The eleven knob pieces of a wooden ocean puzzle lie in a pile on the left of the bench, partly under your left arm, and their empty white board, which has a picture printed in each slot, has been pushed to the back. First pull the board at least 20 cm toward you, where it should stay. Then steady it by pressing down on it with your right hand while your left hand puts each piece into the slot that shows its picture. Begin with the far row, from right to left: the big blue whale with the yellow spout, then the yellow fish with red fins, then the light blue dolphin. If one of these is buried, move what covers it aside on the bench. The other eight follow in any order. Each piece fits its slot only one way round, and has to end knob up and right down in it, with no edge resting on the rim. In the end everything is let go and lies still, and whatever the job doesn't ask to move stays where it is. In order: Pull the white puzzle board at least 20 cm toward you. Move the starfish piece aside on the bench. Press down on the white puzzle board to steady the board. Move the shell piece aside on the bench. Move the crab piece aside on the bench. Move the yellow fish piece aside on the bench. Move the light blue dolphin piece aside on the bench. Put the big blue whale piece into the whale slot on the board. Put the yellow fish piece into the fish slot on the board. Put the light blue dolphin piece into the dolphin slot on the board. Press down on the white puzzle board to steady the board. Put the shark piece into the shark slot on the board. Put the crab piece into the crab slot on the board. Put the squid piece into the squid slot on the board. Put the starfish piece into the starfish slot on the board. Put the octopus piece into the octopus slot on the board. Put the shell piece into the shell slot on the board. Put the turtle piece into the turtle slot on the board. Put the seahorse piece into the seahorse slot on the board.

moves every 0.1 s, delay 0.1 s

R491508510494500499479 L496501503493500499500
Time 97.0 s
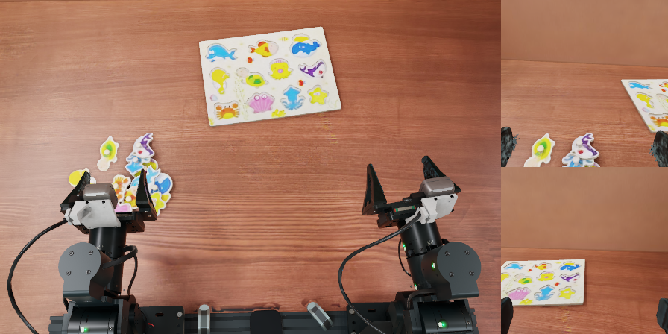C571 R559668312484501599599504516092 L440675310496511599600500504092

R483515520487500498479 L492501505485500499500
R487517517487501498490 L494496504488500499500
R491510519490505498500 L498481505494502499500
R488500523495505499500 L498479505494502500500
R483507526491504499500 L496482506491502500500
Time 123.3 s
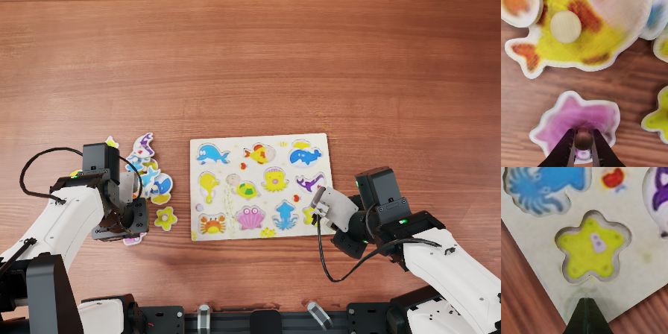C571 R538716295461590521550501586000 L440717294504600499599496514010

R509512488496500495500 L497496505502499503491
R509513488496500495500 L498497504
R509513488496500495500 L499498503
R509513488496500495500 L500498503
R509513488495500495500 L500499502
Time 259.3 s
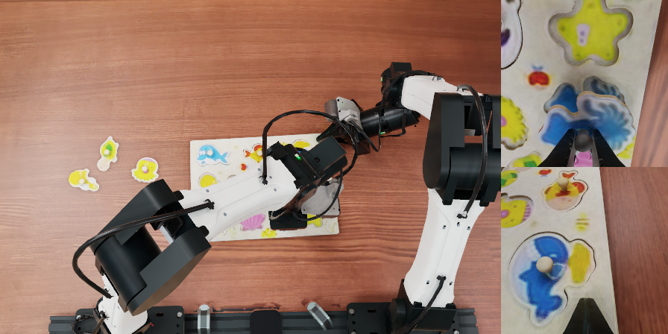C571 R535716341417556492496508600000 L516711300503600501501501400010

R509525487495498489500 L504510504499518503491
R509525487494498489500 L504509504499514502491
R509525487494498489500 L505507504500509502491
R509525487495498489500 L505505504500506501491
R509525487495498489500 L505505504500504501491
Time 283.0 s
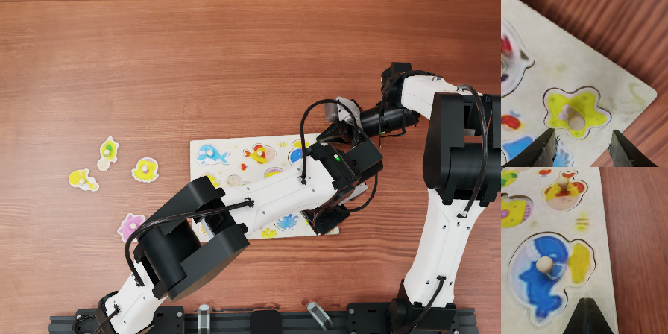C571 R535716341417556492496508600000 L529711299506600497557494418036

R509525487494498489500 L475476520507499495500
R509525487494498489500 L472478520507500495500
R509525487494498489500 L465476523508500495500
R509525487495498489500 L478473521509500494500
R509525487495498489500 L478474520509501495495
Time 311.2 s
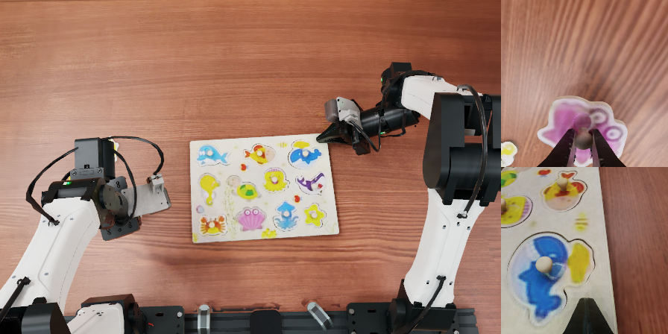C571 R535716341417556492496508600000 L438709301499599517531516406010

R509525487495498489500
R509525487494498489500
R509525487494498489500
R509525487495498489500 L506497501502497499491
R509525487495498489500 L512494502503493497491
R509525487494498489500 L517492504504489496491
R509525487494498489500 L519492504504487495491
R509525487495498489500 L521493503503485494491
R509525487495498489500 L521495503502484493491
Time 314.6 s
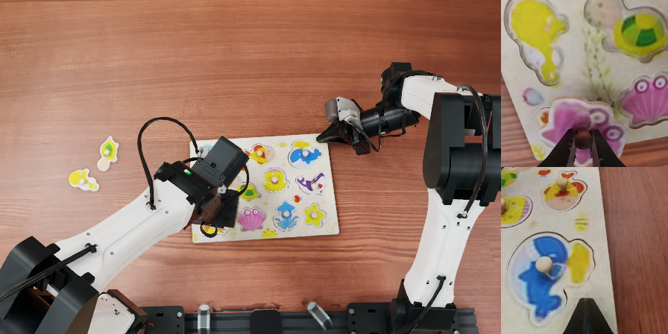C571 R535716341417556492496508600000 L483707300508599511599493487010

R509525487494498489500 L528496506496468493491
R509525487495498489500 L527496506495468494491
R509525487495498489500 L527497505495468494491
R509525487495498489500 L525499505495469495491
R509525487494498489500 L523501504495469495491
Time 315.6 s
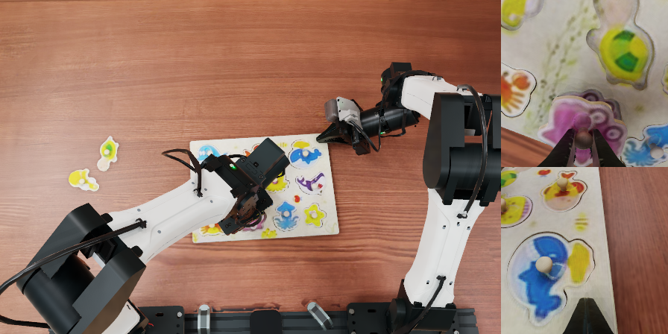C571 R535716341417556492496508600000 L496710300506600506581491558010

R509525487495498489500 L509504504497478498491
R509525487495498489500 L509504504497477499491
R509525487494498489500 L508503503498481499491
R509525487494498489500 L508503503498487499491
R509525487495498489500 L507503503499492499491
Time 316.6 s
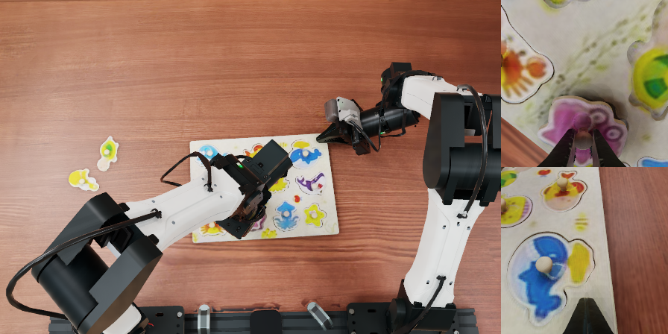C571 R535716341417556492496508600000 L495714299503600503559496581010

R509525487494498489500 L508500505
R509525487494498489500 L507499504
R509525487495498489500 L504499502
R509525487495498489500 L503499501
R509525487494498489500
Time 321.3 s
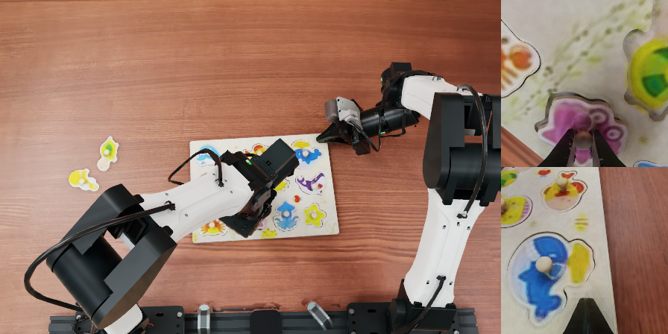C571 R535716341417556492496508600000 L498716300502600500557499582010

R509525487494498489500 L490504492497512504491
R509525487495498489500 L490505492497505504491
R509525487495498489500 L489505492496495504491
R509525487494498489500 L492505494497497503491
R509525487494498489500 L495505496498502502491
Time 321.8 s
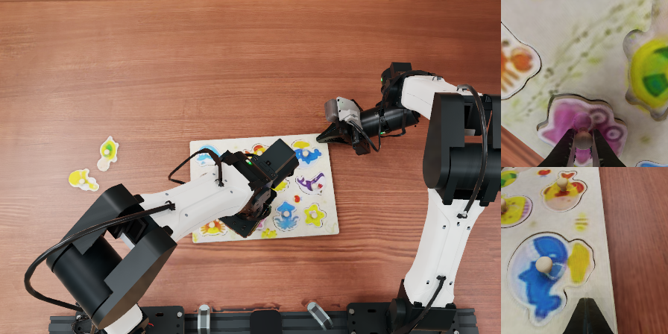C571 R535716341417556492496508600000 L497716300502600500558499581010

R509525487495498489500 L495505497499505502491
R509525487495498489500 L495505497499505502491
R509525487494498489500 L494505496498504502491
R509525487494498489500 L494505495498503503491
R509525487495498489500 L494505495498503503491
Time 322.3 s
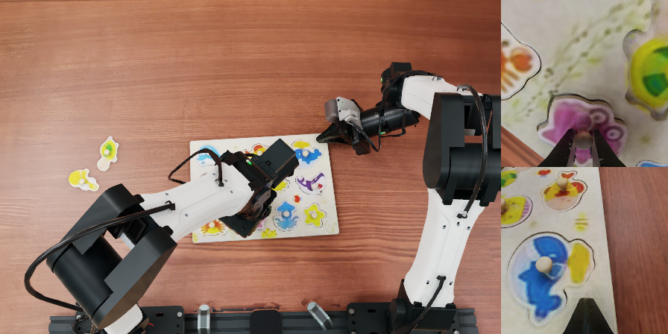C571 R535716341417556492496508600000 L497716300502600500559499581010

R509525487495498489500 L494505496498503502491
R509525487494498489500 L494505496498503502491
R509525487494498489500 L494505496498502502491
R509525487495498489500 L494505495498502503491
R509525487495498489500 L488504497498504504491
R509524487495498489500 L485504500498506504491
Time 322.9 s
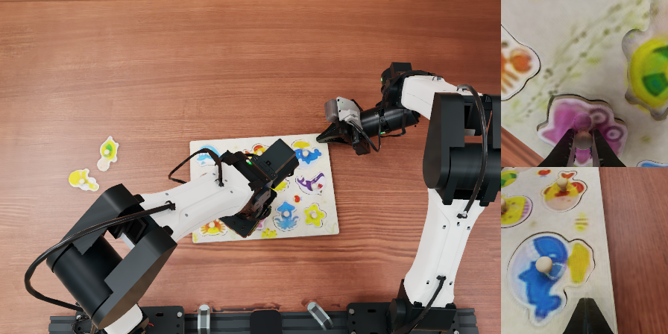C571 R535716341417556492496508600000 L497716300502600500560499580010

R509525487494498489500 L485504500498506504491
R509525487494498489500 L485504500499497505491
R509525487495498489500 L485504500499487505491
R509525487495498489500 L484504500500494506491
R509525487494498489500 L483504500500504507491
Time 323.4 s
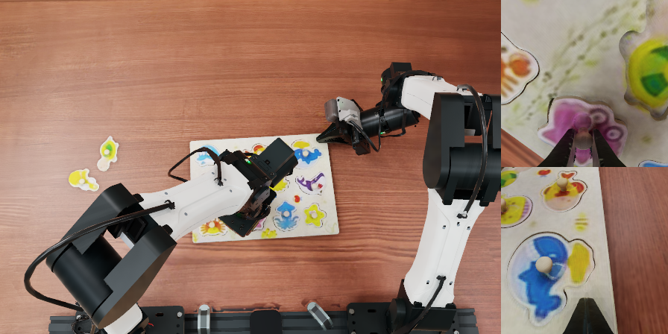C571 R535716341417556492496508600000 L497716300502600500562499579010

R509525487494498489500 L486504499500504506491
R509525487495498489500 L490505499500500505491
R509525487495498489500 L493505498500495503491
R509525487494498489500 L496505498500493502491
R509525487494498489500 L495505498500493503491
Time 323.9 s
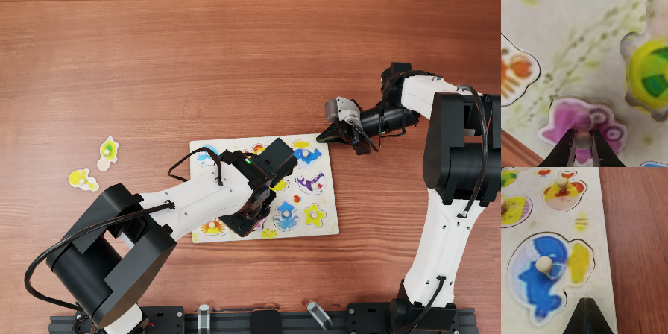C571 R535716341417556492496508600000 L497716300501600500562499578010

R509525487495498489500 L493505497499494503491
R509525487495498489500 L493505497499496503491
R509525487494498489500 L493505497499497503491
R509525487494498489500 L493505497499498503491
R509525487495498489500 L493505497499498503491
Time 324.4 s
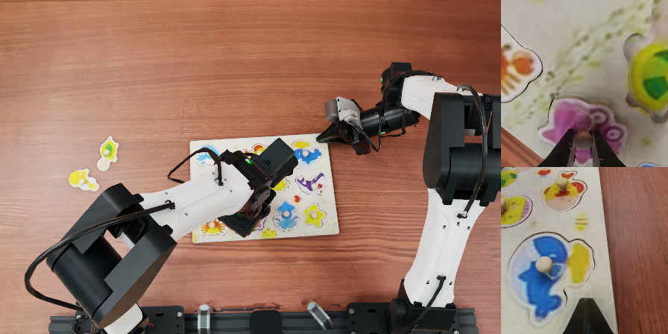C571 R535716341417556492496508600000 L497716300502600500559499581010

R509525487495498489500 L493505497499498503491
R509525487494498489500 L493505497499498503491
R509525487494498489500 L497504495499496503491
R509525487495498489500 L500504493500495502491
R509525487495498489500 L502503492500494502491
R509525487494498489500 L502501493500495501491
R509525487494498489500 L502500493500503500491
R509525487495498489500 L502500493499511500491
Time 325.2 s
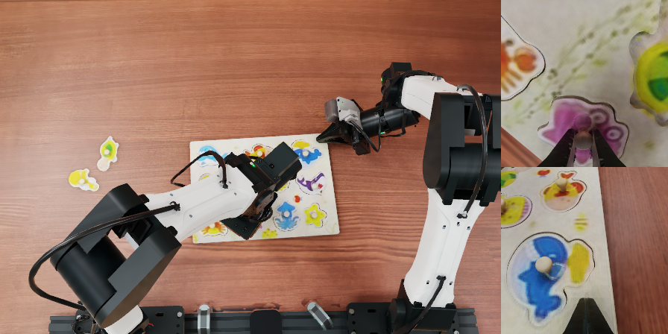C571 R535716341417555492496508600000 L497716299499600501557500582010

R509525487495498489500 L502500492497503499491
R509525487494498489500 L502500492496494498491
R509525487494498489500 L501501495497497498491
R509525487495498489500 L499501498497502498491
R509525487495498489500 L497501498497505498491
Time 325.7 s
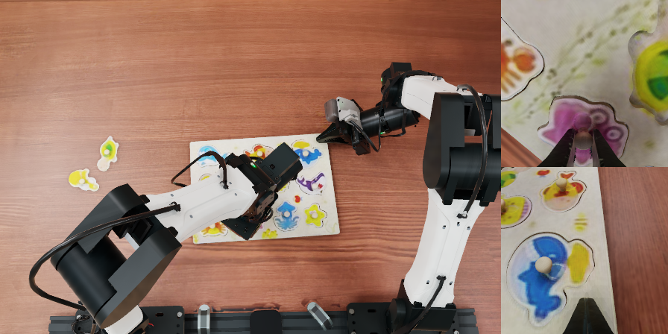C571 R535716341417555492496508600000 L497716299499600501558500582010

R509525487494498489500 L498501497497505498491
R509525487494498489500 L498501497498504499491
R509525487495498489500 L498501496498502499491
R509525487495498489500 L497501496
R509525487494498489500 L498501496
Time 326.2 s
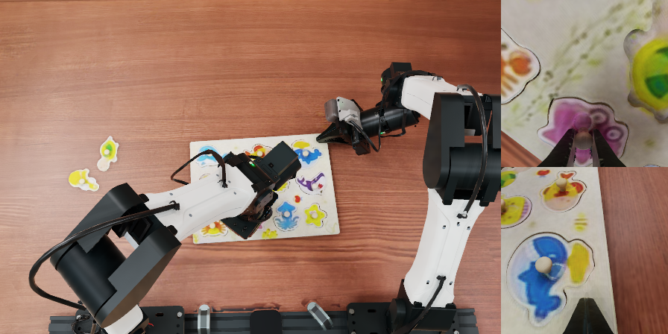C571 R535716341417555492496508600000 L497716299500600500561500579010

R509525487494498489500 L498501496
R509525487495498489500 L498501496
R509525487495498489500 L498501496
R509525487494498489500 L498501496
R509525487494498489500 L498501496
R509525487495498489500 L501495500501500499527
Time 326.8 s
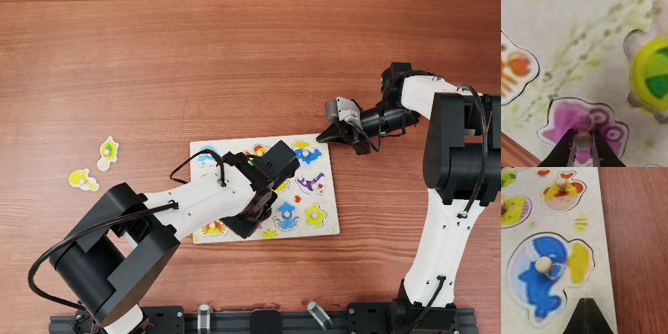C571 R535716341417555492496508600000 L497717299501600499561500579010

R509525487495498489500 L504490503503500497527
R509525487494498489500 L508474509508500492518
R509525487494498489500 L511458515513500489500
R509525487495498489500 L497458522514499491500
R509525487495498489500 L481468527512499495500
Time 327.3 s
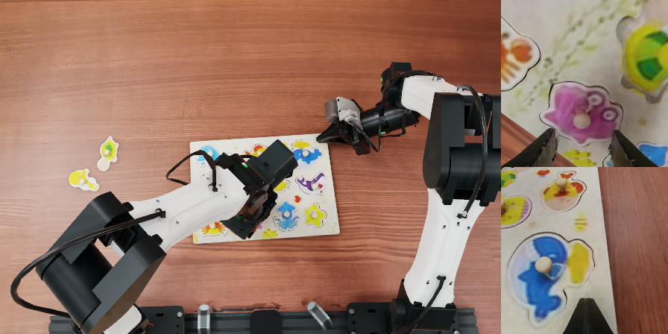C571 R535716341417555492496508600000 L499711299508600503562493578036

R509525487494498489500 L478483521508499499500
R509525487494498489500 L473489520506500501500
R509525487495498489500 L469489521507501502500
R509525487495498489500 L462487526508500502500
R509525487494498489500 L474487520507501501500
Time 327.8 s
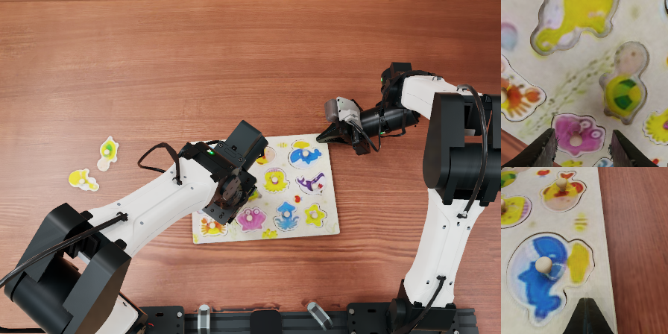C571 R535716341417555492496508600000 L489708306511599507560488579036

R509525487494498489500 L473488519507502502493
R509525487495498489500 L468488521506502503493
R509525487495498489500 L460488524506501504500
R509525487494498489500 L459487526507501504500
R509525487494498489500 L459487526507502505500
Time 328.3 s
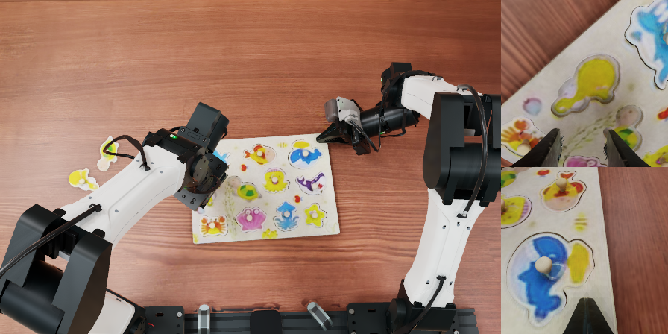C571 R535716341417555492496508600000 L476707313509599509560487579029

R509525487495498489500 L462486524507502505500
R509525487495498489500 L462486525506502505500
R509525487494498489500 L460485528506502505500
R509525487494498489500 L465485529507502505500
R509525487495498489500 L465486530507503505500
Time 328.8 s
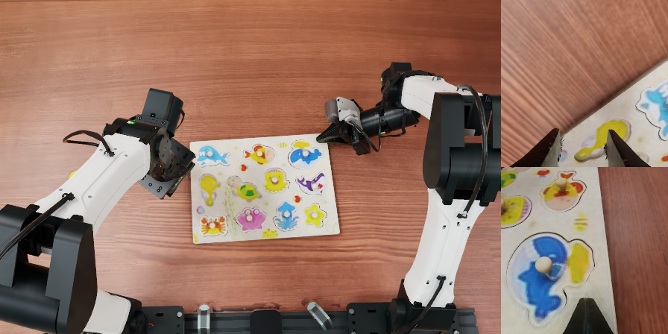C571 R535716341417555492496508600000 L460707319507599510560488579029

R509525487495498489500 L463487529505503506500
R509525487494498489500 L468487527505502506500
R509525487494498489500 L466487528505502506500
R509525487495498489500 L462487528505501506500
R509525487495498489500 L468487525505501506500
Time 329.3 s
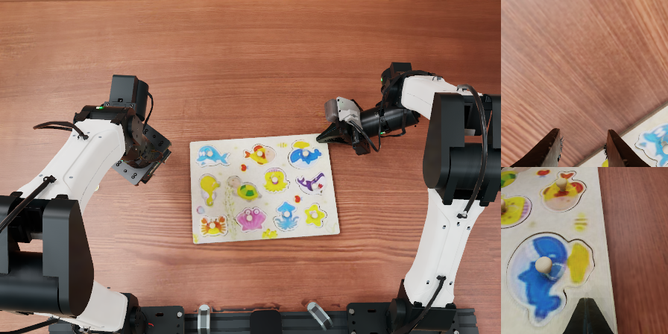C571 R535716341417555492496508600000 L448706325505599510561489578029

R509525487494498489500 L468487524505501506500
R509525487494498489500 L466487525504501506500
R509525487495498489500 L460487528504500507500
R509525487495498489500 L460487527504501507500
R509525487494498489500 L462487525504501507500
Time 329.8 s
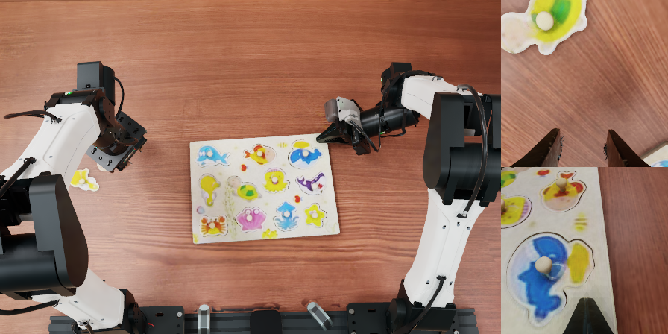C571 R535716341417555492496508600000 L436706331504599511561489578029

R509525487494498489500 L463487524504501507500
R509525487495498489500 L465490522503501507500
R509525487495498489500 L467492521502501507500
R509525487494498489500 L475492516502500506500
R509525487494498489500 L478495514501500506500
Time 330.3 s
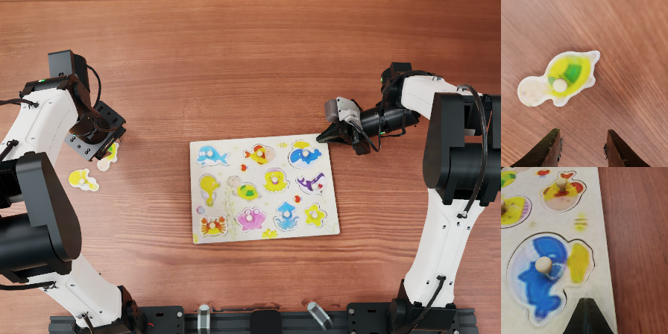C571 R535716341417555492496508600000 L426707336503599510563490577029

R509525487495498489500 L480497513501500506500
R509525487495498489500 L481497513501499506500
R509525487494498489500 L484497510501499505500
R509525487494498489500 L485496510501499505500
R509525487495498489500 L486497510501498505500
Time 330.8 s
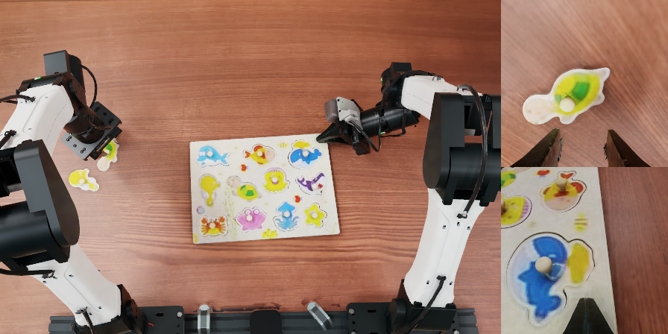C571 R535716341417555492496508600000 L424710337503600507564493577029

R509525487495498489500 L487495510501498505500
R509525487494498489500 L488495510501498505500
R509525487494498489500 L488496510501498505500
R509525487495498489500 L488496510501498505500
R509525487495498489500 L488494510502498506500
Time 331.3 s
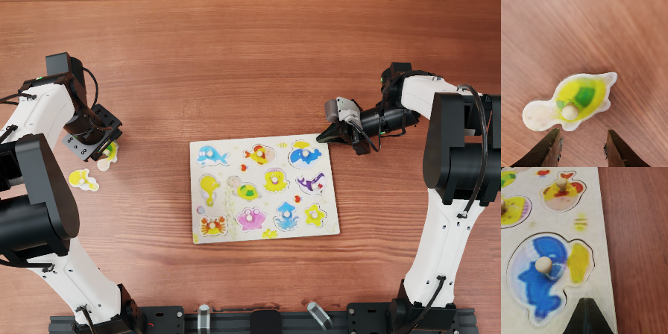C571 R535716341417555492496508600000 L423712336504600504564495577029

R509525487494498489500 L488491510503498506500
R509525487494498489500 L488490511503498506500
R509525487495498489500 L488489510503498506500
R509525487495498489500 L488490511503498506500
R509525487494498489500 L489491509503498505500
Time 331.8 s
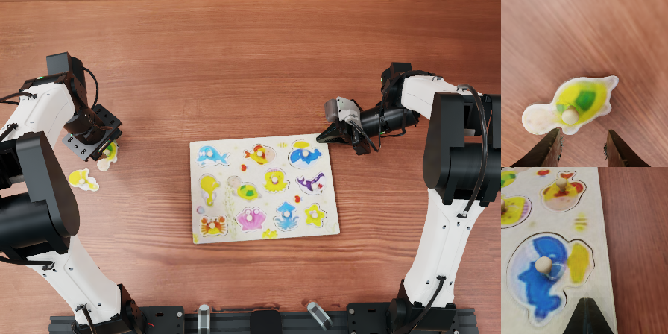C571 R535716341417555492496508600000 L423712337503600504564495577029

R509525487494498489500 L492494505502499504500
R509525487495498489500 L495497502
R509525487495498489500 L498497501
R509525487494498489500 L499497501
R509525487494498489500 L500498501
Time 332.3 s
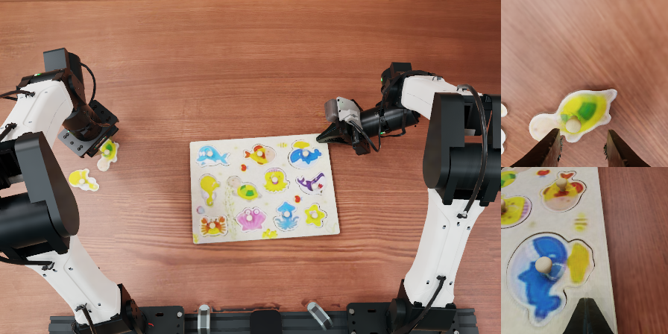C571 R535716341417555492496508600000 L421711338499600505564497577029

R509525487495498489500 L500498501
R509525487495498489500 L500498501
R509525487494498489500 L500498501
R509525487494498489500 L501498501
R509525487495498489500 L501498501
R509525487495498489500
R509525487494498489500
R509525487494498489500
R509525487495498489500
R509525487495498489500
R509525486494498489500
R509525487494498489500
R509525487495498489500
R509525487495498489500
R509525487494498489500
R509525487494498489500
R509525487495498489500
R509525487495498489500
R509525487494498489500 L501505498498500499500
R509525487494498489500 L501509496497500499500
R509525487495498489500 L500512496496500499500
R509525487495498489500 L500514495495500498500
R509525487494498489500 L500514495495500498500
R509525487494498489500 L500518494495500498500
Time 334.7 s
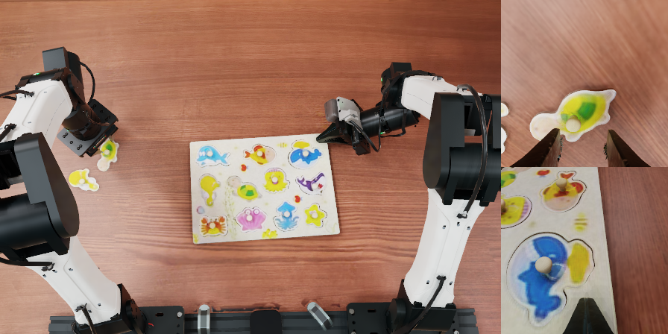C571 R535716341417555492496508600000 L420711338499600505563497577029

R509525487495498489500 L500521493494500498500
R509525487495498489500 L501524491492500498500
R509525487494498489500 L501523490492500498500
R509525487494498489500 L500520492494500498500
R509525487495498489500 L500516494495500499500
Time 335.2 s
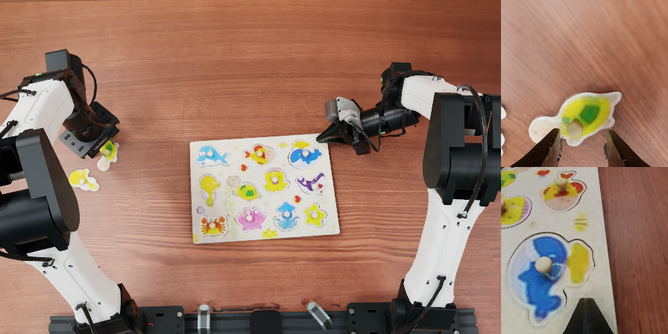C571 R535716341417555492496508600000 L421713338499600503563498577029

R509525487495498489500 L500515494495500499500
R509525487494498489500 L500515494495500499500
R509525486494498489500 L500515494495500499500
R509525487495498489500 L500512495496500499500
R509525487495498489500 L500507497
R509525487494498489500 L499503498
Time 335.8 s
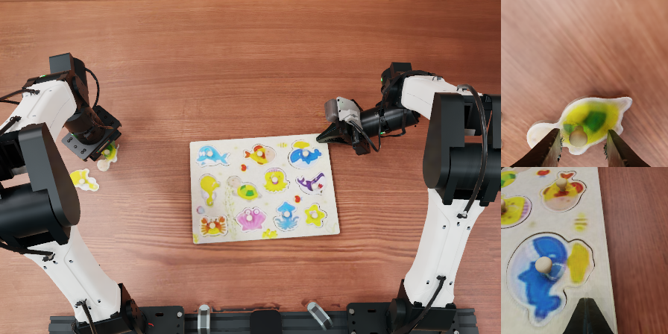C571 R535716341417555492496508600000 L421716336500600499563501577029

R509525487494498489500 L499501499
R509525487495498489500
R509525487495498489500
R509525487494498489500
R509525487494498489500
R509525487495498489500
R509525487495498489500 L500501500500500500471
R509525487494498489500 L500500500500500500471
R509525487494498489500 L501500500500500500491
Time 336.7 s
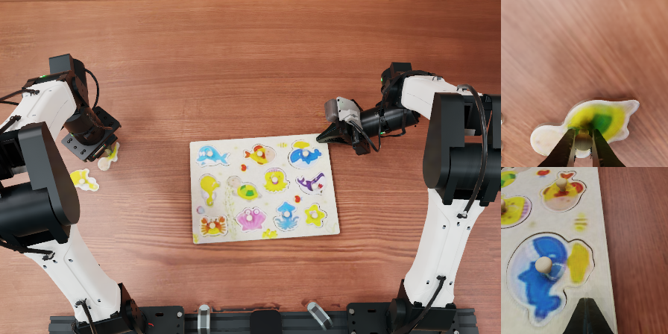C571 R535716341417555492496508600000 L420717336500600498563501578010

R509525487495498489500 L501501499500500500491
R509525487495498489500 L501500500500500500491
R509525487494498489500 L500491502503500500491
R509525487494498489500 L499482505506500501491
R509525487495498489500 L498469509510500502491
R509525487495497489500 L497455512514500503491
R509525487494498489500 L512456507514507503491
R509525487495498489500 L527465501511514503491
R509525487494498489500 L531480493506515502491
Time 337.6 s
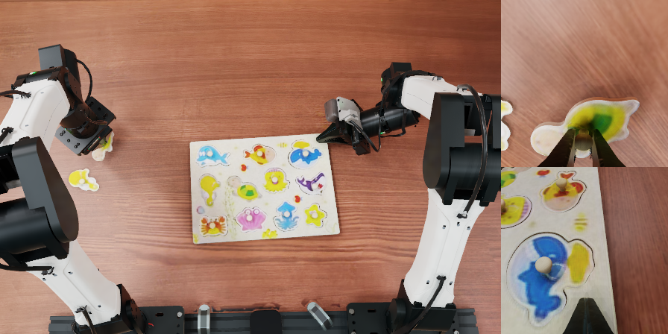C571 R535716341417555492496508600000 L421707339498600509565495576010

R509525487494498489500 L538491491503518501491
R509525487495498489500 L540494489503518501491
R509525487495498489500 L541494489503519501491
R509525487494498489500 L543493488503520501491
R509525487494498489500 L543493488503520501491
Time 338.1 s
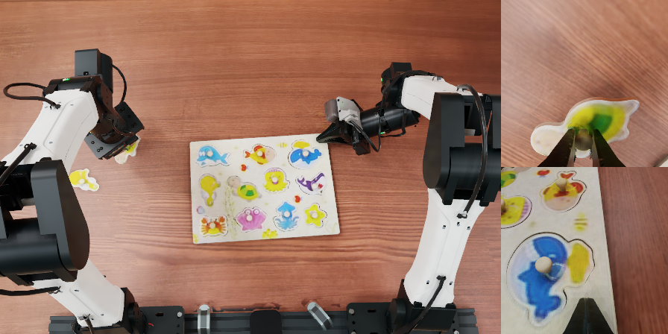C571 R535716341417555492496508600000 L436705335499599511580494560010

R509525487495498489500 L538494488503518500491
R509525487495498489500 L539495488503519500491
R509525487494498489500 L540495487503521500491
R509525487494498489500 L536495489502519500491
R509525487495498489500 L536495488502520500491
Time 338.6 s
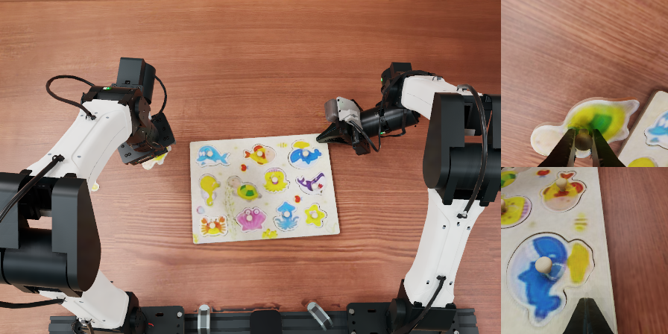C571 R535716341417555492496508600000 L452705331501599511593495538010

R509525487495498489500 L538495487502521501491
R509525487494498489500 L532495488502518500491
R509525487494498489500 L533495487502520500491
R509525487495498489500 L535496485502522501491
R509525487495498489500 L540496484502526501491
